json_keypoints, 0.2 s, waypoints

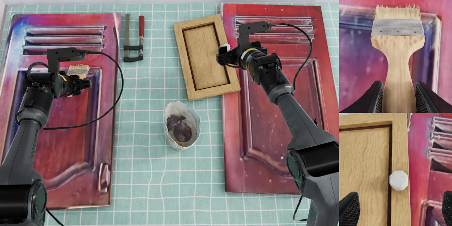R 584 -165 122, 71 12 -70, 17 -99 0, 72. L 459 318 130, 43 4 -90, 9 -100 0, 27. Camera 87 34 933, 33 0 -94, 0 -100 0
{"right": {"points": [499.4, -179.9, 205.9, 576.6, -120.2, 122.2, 592.2, -210.8, 122.5]}, "left": {"points": [407.4, 313.5, 237.9, 460.8, 295.0, 129.4, 456.5, 342.0, 129.6]}}

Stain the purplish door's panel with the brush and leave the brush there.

{"right": {"points": [499.4, -179.8, 205.9, 576.7, -120.6, 122.2, 592.1, -210.5, 122.5]}, "left": {"points": [380.6, 308.9, 263.6, 438.2, 302.9, 156.2, 422.6, 344.1, 154.6]}}
